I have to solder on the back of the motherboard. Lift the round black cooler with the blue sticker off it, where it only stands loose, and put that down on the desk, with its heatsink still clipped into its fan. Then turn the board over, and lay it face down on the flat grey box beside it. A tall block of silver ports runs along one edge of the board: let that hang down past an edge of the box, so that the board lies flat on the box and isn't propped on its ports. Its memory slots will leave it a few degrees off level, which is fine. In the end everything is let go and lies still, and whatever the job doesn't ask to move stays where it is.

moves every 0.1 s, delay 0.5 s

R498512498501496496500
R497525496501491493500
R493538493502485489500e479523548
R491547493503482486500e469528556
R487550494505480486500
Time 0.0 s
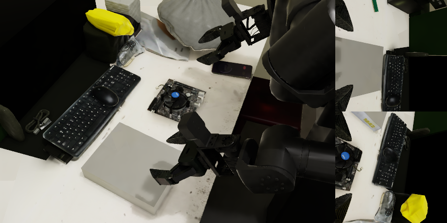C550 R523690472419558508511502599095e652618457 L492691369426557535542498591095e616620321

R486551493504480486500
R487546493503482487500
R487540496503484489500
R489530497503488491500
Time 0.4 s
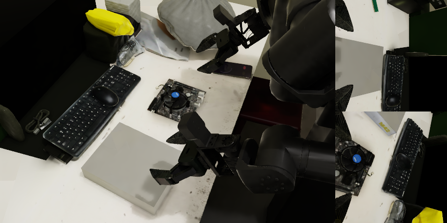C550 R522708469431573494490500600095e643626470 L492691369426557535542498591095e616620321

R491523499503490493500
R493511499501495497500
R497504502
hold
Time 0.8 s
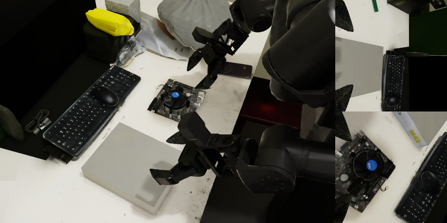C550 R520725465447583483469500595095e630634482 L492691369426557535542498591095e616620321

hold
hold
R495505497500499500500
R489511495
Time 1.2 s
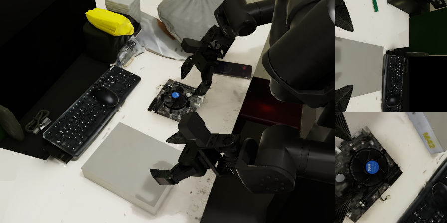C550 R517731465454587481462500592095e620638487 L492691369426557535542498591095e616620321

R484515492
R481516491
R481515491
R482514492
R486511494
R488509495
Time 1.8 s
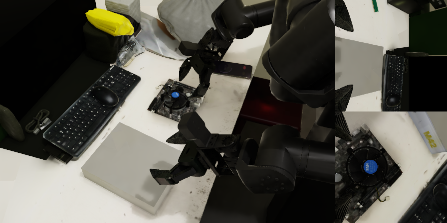C550 R515735464455587480461500592095e617640486 L492691369426557535542498591095e616620321

R493504497500499501460
R496501498500499501460
R499500500500500500460
R500500500501500500460
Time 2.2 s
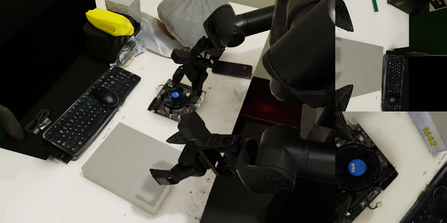C550 R509740461455587480461501592095e611643484 L492691369426557535542498591095e616620321

R501500500501500500460
hold
hold
hold
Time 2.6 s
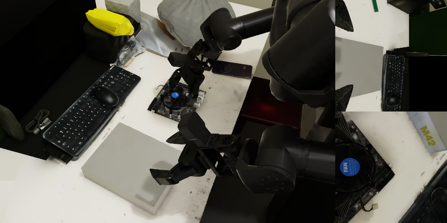C550 R507741460454586480460500592091e608644483 L492691369426557535542498591095e616620321

hold
R500488500
R500476500
R492462512
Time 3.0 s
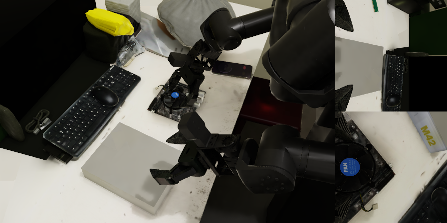C550 R507741461454587480460500592091e609644483 L492691369426557535542498591095e616620321

R489457525499498501490
R481471546500497501490
R476488560501497502490
R476498566502498501490
R478499562502498500490
R477498556501498501490
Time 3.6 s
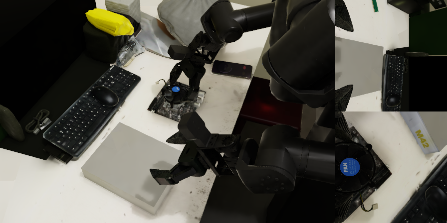C550 R507730463455587479459502591091e609642487 L492691369426557535542498591095e616620321

R478497553501498501490
R481500549501498501490
R482501545501498501490
R486510536
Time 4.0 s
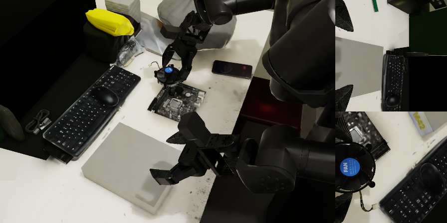C550 R499728485456587477455501589091e603637498 L492691369426557535542498591095e616620321

R487516530501499500490
R491521517
R493522509
R495520502
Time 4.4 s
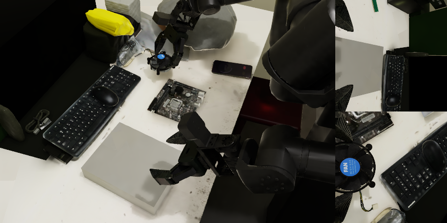C550 R492729503456586475452501588091e594635503 L492691369426557535542498591095e616620321

R497518500
R497514498
R497511499
R497505499499499501514
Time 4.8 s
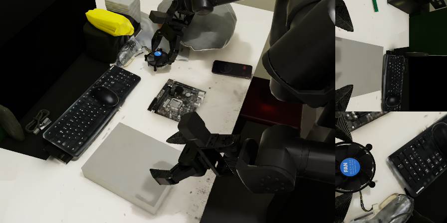C550 R489737512457587476451499587091e587635503 L492691369426557535542498591095e616620321

R496500500500499501505
hold
hold
hold
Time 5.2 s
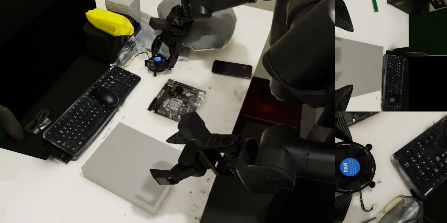C550 R489744512457587476451500587091e582636501 L492691369426557535542498591095e616620321

hold
hold
hold
hold
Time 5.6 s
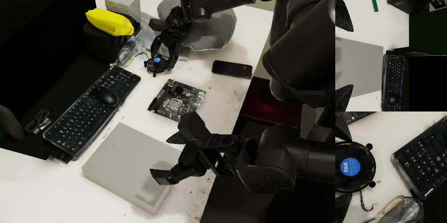C550 R488744512456587475450500587094e582636501 L492691369426557535542498591095e616620321

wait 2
R505491502
R509481504
R518467510
R526458511500499499500
R534467490503493497460
R538480469506487494460
R540493451506484493460
R538497449507483493475
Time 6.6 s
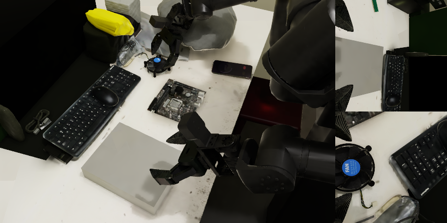C550 R491737513456586475451500587094e588634504 L492691369426557535542498591095e616620321

R537500447507483493490
R535499447506483494500
R535499447506483493500
R535498447506484493500
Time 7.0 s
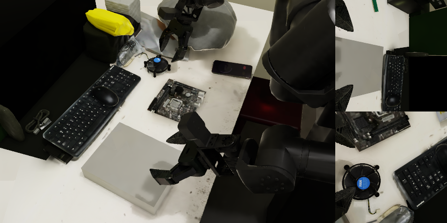C550 R505727501467591476437497577056e600628509 L492691369426557535542498591095e616620321

R530497450505485494500
R527497454505486495500
R521498463504488496500
R517498467502490496500
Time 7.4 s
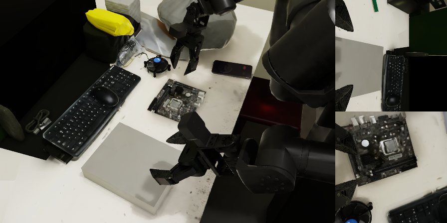C550 R518727483479596479422497563050e603627510 L492691369426557535542498591095e616620321

R508499483501495498500
R502499492
hold
hold
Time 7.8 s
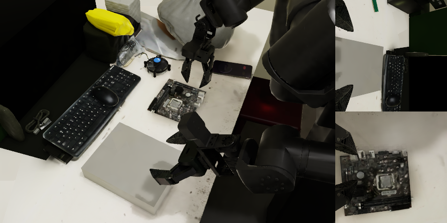C550 R529726466490598484412499547050e600628510 L492691369426557535542498591095e616620321

hold
R500508499
R499516498
R500523496
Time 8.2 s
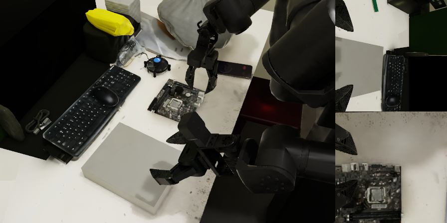C550 R531726462492598484410500543050e598630508 L492691369426557535542498591095e616620321

R501524495
R501522495
R501520495
R500516496
R500514497
R500508498500501499460
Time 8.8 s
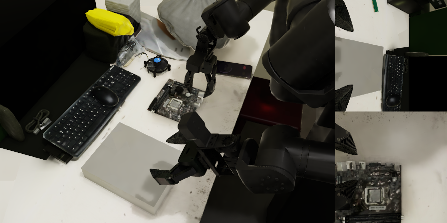C550 R530734461492598485410499543050e597633506 L492691369426557535542498591095e616620321

R501503498500501499460
R500500498500500500460
R501500499500500500476
R501500499500500500478
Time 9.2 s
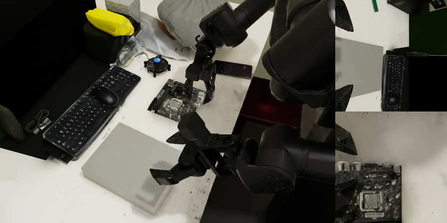C550 R530739460492598484410499543050e597635503 L492691369426557535542498591095e616620321

R501500499500500500478
R500500499500500500478
R500500500
hold
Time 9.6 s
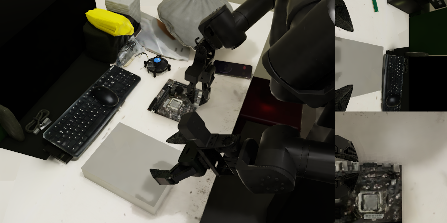C550 R530740460492599485410500544024e596635502 L492691369426557535542498591095e616620321

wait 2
R500488500 L501500503501500501460
R500476500 L502499506501500502460
R496458499498500500490 L505501509501500502460e494496483
R494445500497502499490 L506501511502500502474e491496477
R483441499492509497490 L508502515502502503490
R476444496486514495490 L508501517503501503500
R469454497484518494490 L509501519503501504500e492500487
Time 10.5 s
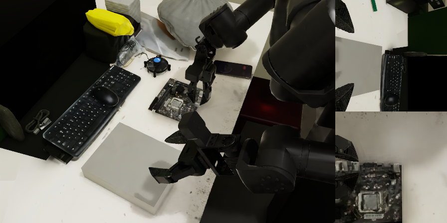C550 R531736459493599484410501544024e596634504 L492690371425555536542498591075e615620320

R467463495482520493490 L509500521504501505500e488501483
R468471493481520492490 L511501526504502506500
R469475494481520492490 L511500528505501506500
R469478493481521492490 L511500528505501506500e490510498
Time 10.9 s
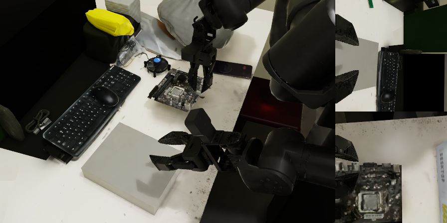C550 R528715457498596473416513553024e595631507 L494690376422550538542497591050e613619315

R469479493481521491490 L510499528505501507500e487512496
R470479492480520491490 L510499530505502507500
R469478492480520492490 L511500530505501507500
R470478491480521492490 L510499528505501507500e488516507
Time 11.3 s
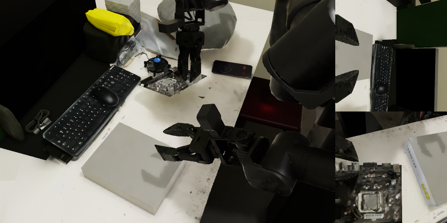C550 R517703454499585447440542568024e589635503 L498689386418540541543496590049e610621313

R470478490480520491490 L510499528505501507500e484518504
R471478494481521490490 L509498529504502507500
R468474498479523489490e487489514 L509499529505501507500
R463470499476527488490e489495505 L508499525505500506500
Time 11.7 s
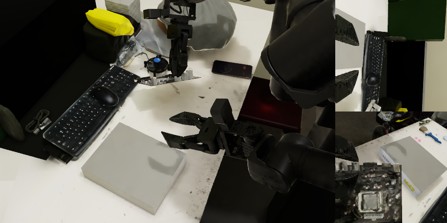C550 R508696452493571430464564568024e584638498 L501688396415529544545495589049e607625314

R461468498474528488490 L507500523504501505500e482517507
R461469497473527488490 L506499521503501505500e478517502
R466473494475524489490 L506498521503502506500
R472478492478521490490 L506498519503501505500
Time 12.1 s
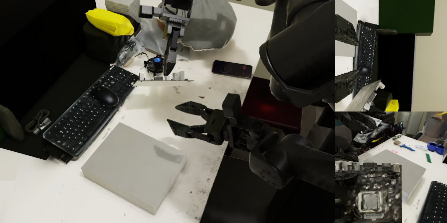C550 R499690447481553417489583555024e579639496 L505687407413516547546493588049e603632318

R474479492478520491490e516512483 L505500516503500504500
R478482493481518492490e522507491 L504499513502500503500e483511503
R488491493486513492490 L503500511502501503500e481511499
R492493494489509495490 L502498511502502503500
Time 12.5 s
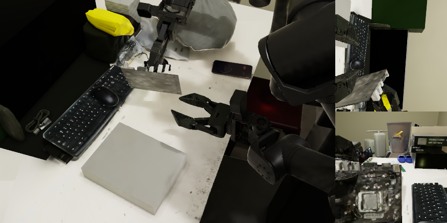C550 R485680446459532415519595526024e578641492 L508686415413507548547493588049e598637322

R492490494491507497490 L502500509
R495492496495504499490e509501500 L501499506
R498494497e505499504 L501499503e492503498
R501497500 Le492503497
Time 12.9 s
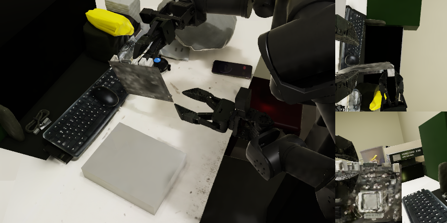C550 R477675445443519420532595500023e582645487 L509686419412502548548492588049e595640325

R500496501
R500496500
R499496500
R499495500
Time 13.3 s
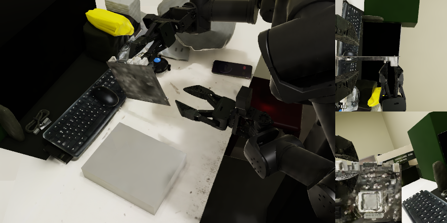C550 R475673443438515423535593491023e586646484 L510686421412501548548492587049e592642325

R499495500
R499495500
R499495500
R499495500
R499496501
R499497501
R499498501
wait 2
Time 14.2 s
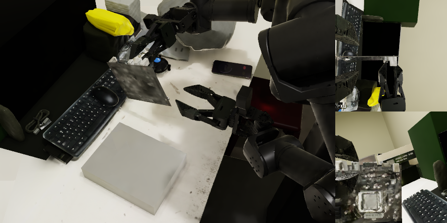C550 R475673443438515423534593490023e586646485 L510686422413501548548492587049e591642325

hold
L491499504
L483498508500500501500
L477495511
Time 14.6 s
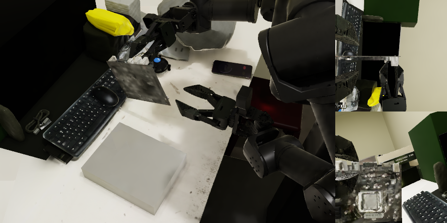C550 R475672443438514423534594490023e586646485 L510686422413501548548492587049e590643325

L475496512e478510505
L477497512e476510503
L480496513
L485498510
L487499508
L493500505501500500460e489504502
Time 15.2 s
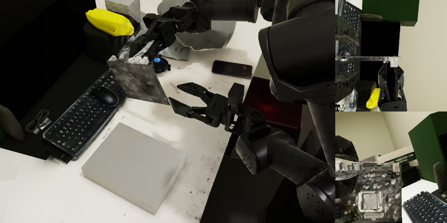C550 R475672443438514423534594490023e586646485 L501685425412501548548492588049e586645327

L497500502501500500460e491502500
L501500502500501501460
L501501501500501500477
L500501500500500500491
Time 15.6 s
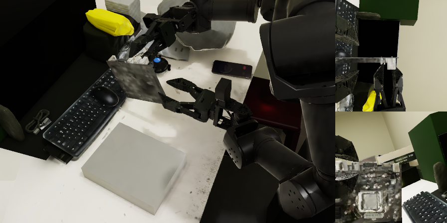C550 R475672443438514423534594490023e586646485 L496685429413500549548492587049e581647328

L500501500500500500491
L500501500500500500491
hold
hold
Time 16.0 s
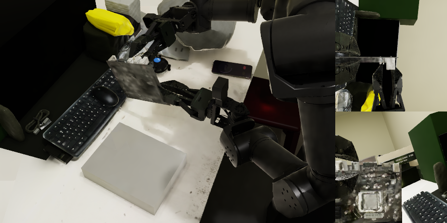C550 R475672443438514423534594490024e586646485 L495684429413499549549491587009e579648328

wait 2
R500500500500500500527
R500500500500500500527
R500500500500500500524
R501502500500500500511 L500496500
R501502500 L500496500
R500503500 L500497500
R500503500 L500497500
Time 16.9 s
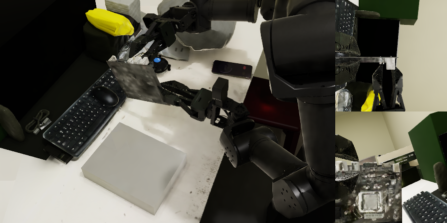C550 R475672443438514423534594490039e586646485 L495686429413500549549492587009e578648328

R500503500 L500497500
R508502509 L501499496496501504491
R515500518 L503501492493501507491
R523499529 L506504483487502511491
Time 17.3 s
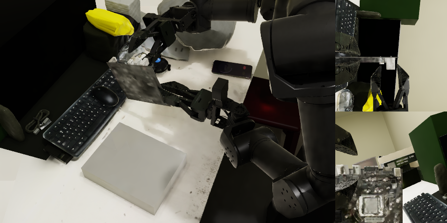C550 R475671443438513423533594489049e587645486 L495685429413500549549492587009e578648328

R528498534 L510507479483504514491
R529499535e522485527 L511510473479504517491e492491471
R527499534e521483527 L511510472478504518491
R524501526 L512510472477505518491
R519501521 L513510472477505518491
R510502512 L512511470478504519491
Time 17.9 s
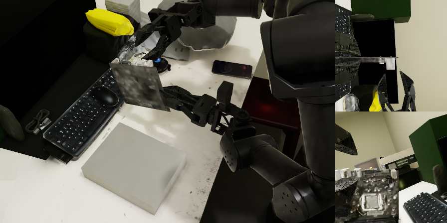C550 R482669452438512422532594489049e591643490 L498687424415496552551514585009e577646323

R504503506e505493510 L511512470478504519491
R501502501e504493509 L511515470477505518491
R503504499 L511517469477505518491
R502503499 L510518470478504519491
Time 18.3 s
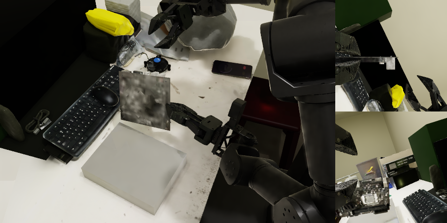C550 R491668463438513422533594489049e597638498 L503692413420493559547554570009e575642312

R502503499 L510522469478504519491
R501502500 L510526469478504518491
R501502500e503494507 L509528469478504517491
R501502500e503493508 L508529474482503514491
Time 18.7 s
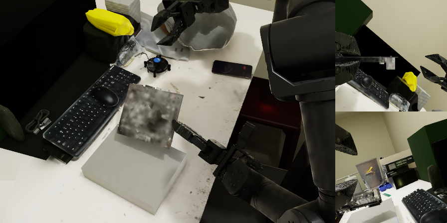C550 R491667464438513423533594489049e598636501 L507698401426494567533584544009e574638305

R503504499 L507529479486503512491
R502504499 L503527488491502508491
R502503499 L500525493494501506491
R501502499 L499521497497500504491
